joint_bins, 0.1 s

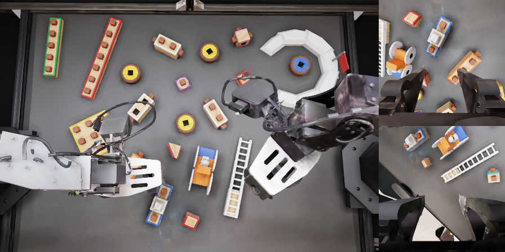R joints -10 -8 14 19 75 37, -12 -120 239, -30 25 -92, 59 -72 -38, 49. L joints -1 0 27 -3 52 -97, -29 101 113, -6 -19 -98, -11 98 -18, 55. Camera 3 0 712, 14 0 -99, 0 -100 0

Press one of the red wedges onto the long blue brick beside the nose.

128 128 128 128 128 128 228 132 132 126 126 126 110 255
